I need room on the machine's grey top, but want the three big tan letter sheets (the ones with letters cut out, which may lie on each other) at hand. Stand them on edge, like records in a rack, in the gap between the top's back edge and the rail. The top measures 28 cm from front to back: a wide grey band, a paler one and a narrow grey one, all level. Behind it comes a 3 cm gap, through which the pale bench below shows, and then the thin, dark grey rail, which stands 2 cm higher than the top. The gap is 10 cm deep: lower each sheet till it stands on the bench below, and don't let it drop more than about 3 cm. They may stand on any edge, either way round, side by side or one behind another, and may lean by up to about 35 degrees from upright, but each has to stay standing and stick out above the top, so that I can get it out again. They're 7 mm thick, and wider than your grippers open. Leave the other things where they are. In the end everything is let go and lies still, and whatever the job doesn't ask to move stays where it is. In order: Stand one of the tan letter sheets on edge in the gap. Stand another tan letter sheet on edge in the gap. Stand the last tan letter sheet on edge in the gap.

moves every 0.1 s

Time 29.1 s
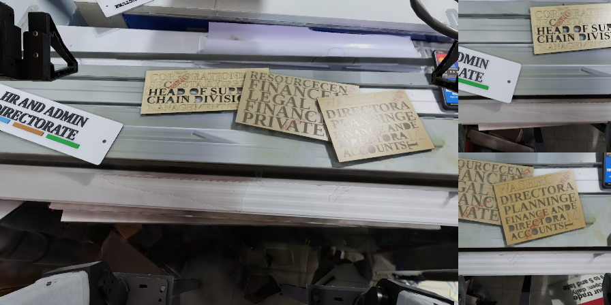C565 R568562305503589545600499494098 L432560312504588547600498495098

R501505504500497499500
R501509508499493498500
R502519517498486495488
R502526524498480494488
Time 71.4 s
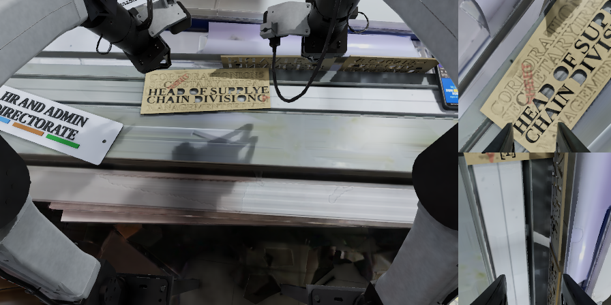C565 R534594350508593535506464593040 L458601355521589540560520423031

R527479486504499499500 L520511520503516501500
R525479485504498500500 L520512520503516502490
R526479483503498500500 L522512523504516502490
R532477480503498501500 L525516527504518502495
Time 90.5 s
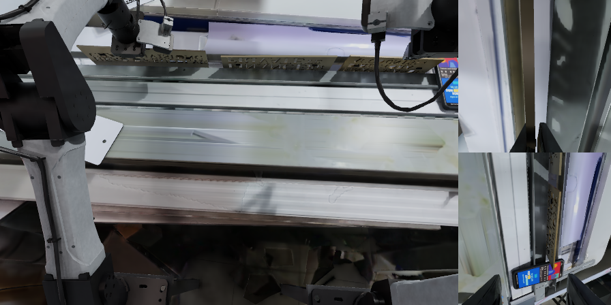C565 R565576335508590543505457590048 L435623382495595531496531405007

L507521498494503497495
L507518498495503497495
L508515498496503497495
L508514498496503497495
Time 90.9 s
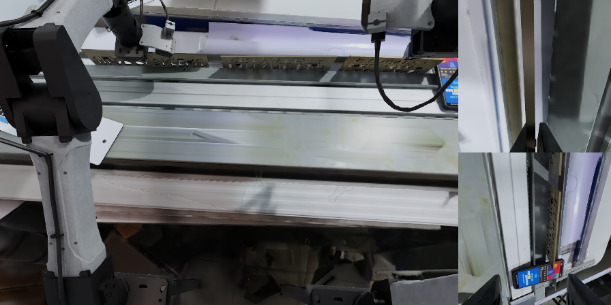C565 R565576335508590543505457590048 L435627383495596529496529404007

L508515497495503497495
L508517497495503497495
L507514496495503497495
L508511495496503497495
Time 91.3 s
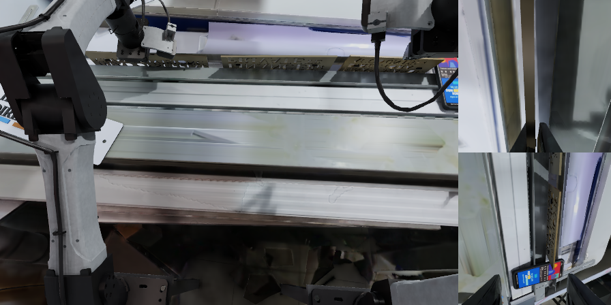C565 R565576335508590543505457590048 L435630384495596527496527404007

L508508495496503497495
L508507495497503497495
L508507495497503497495
L508508494497503497495
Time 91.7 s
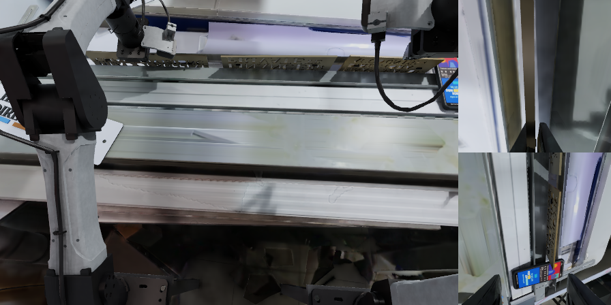C565 R565576335508590543505457590048 L435630384495596527496527404007

L508508494497503497495
L507508494497503497495
L506508495497502497495
L505508495497501498495
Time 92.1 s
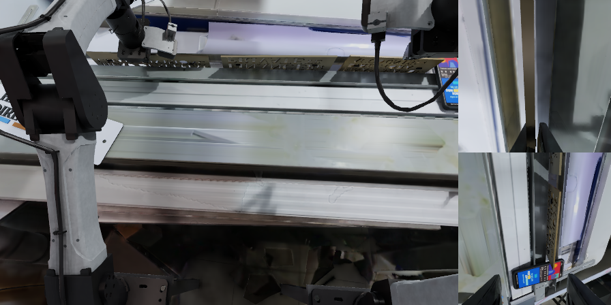C565 R565576335508590543505457590048 L436630383497596526495526404007

L503507496
L502504497
L500501498
L500500500
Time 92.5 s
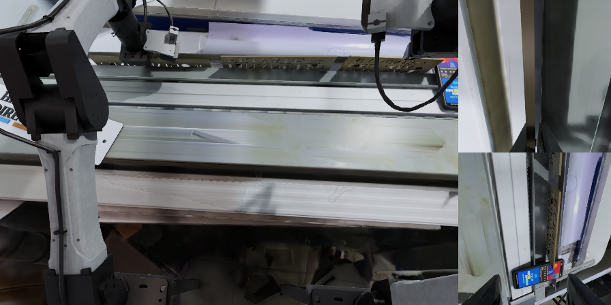C565 R565576335508590543505457590048 L437632382498597524495524403007

hold
L499498501
L499498501
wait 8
L499499501500500500524
L499499501500500500524
L499499502501500500516
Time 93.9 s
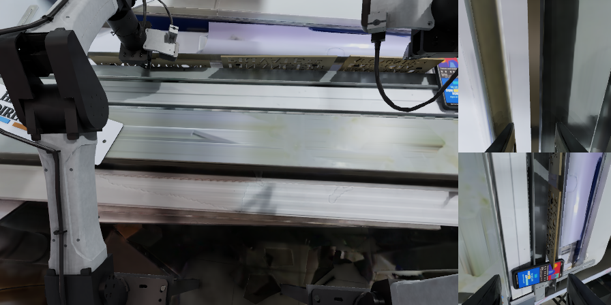C565 R565576335508590543505457590048 L437631382498597524495524403029

hold
L499502500
L499502500
L500497498
L499492497
L499481493
L499469491
L499456492503500500500
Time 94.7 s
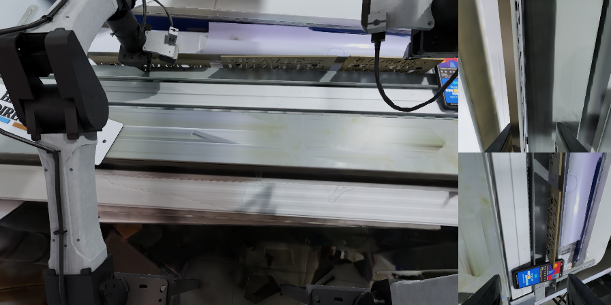C565 R565576335508590543505457590048 L437631379498598520495520402029

L499443496507500500500
L498435495508500500500
L498434492508500500500
L497443482507500500500
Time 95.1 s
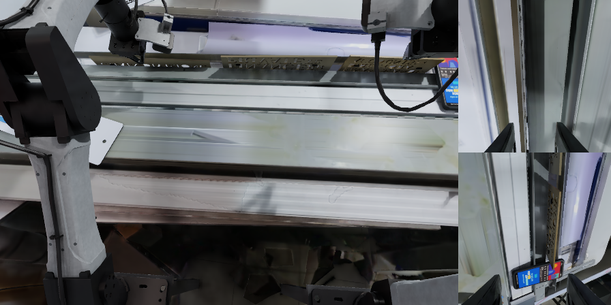C565 R565576335508590543505457590048 L437619376498598522495522403029

L497452471506500500500
L498465473504500500500
L497464469505500500507
L496462463506500500507
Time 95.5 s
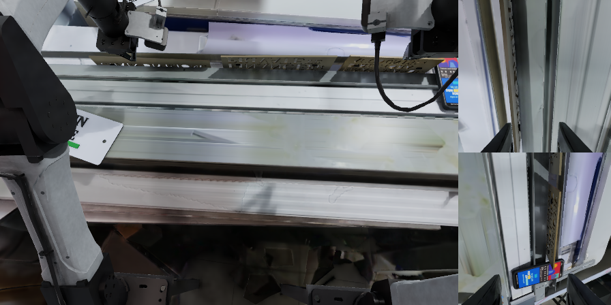C565 R565576335508590543505457590048 L437609367498597525494525403034

L496450455508500500513
L495437455512500499510
L494443463512500499510
L494457470509500499506
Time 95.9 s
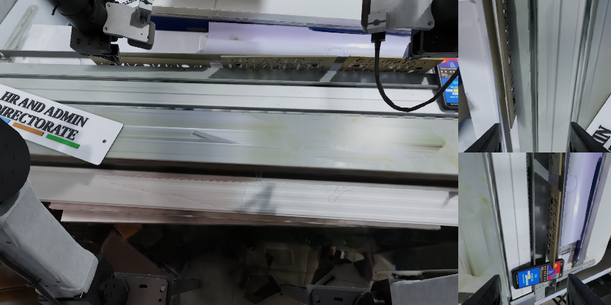C565 R565576335508590543505457590048 L437592355499593535494535407049

L495479481504500499500
L496493488
L496498491
L496497492
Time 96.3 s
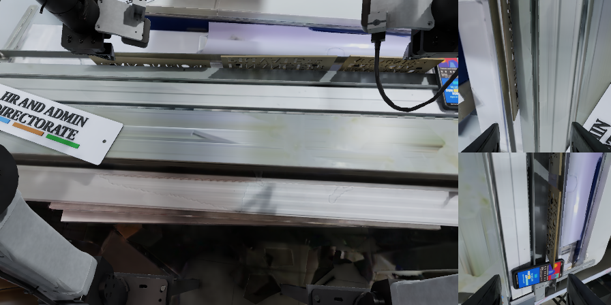C565 R565576335508590543505457590048 L437589353499593537493537407050

L496497492
L496497492
L497496494
L498494496
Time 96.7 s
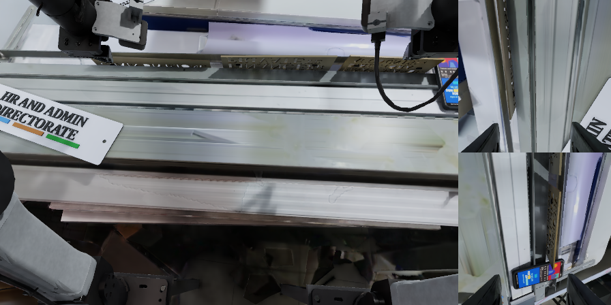C565 R565576335508590543505457590048 L436589352499593537494537407050

L500496498
hold
hold
hold
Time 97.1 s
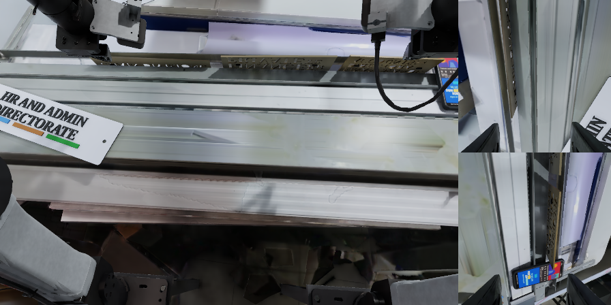C565 R565576335508590543505457590048 L436588351499593538494538408050

hold
hold
hold
hold
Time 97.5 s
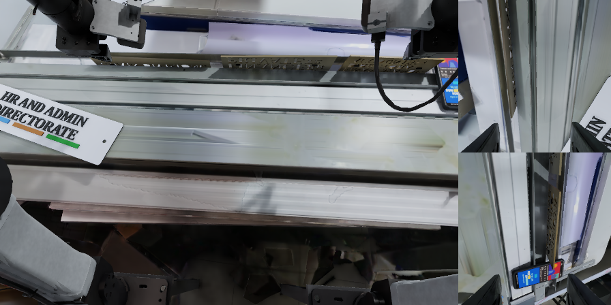C565 R565576335508590543505457590048 L436588351499593538494538408050

hold
hold
hold
hold
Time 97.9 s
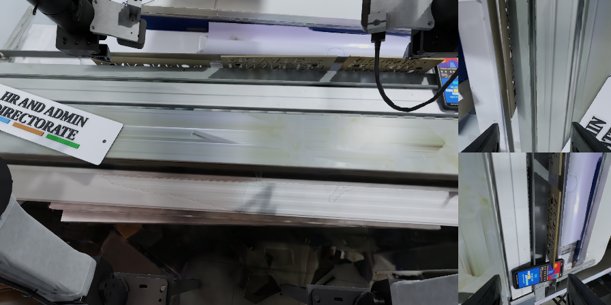C565 R565576335508590543505457590048 L436588351499593538494538408050

hold
hold
hold
hold
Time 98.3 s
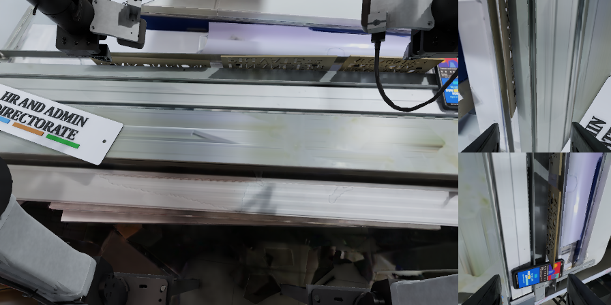C565 R565576335508590543505457590048 L436588351499593538494538408050

done
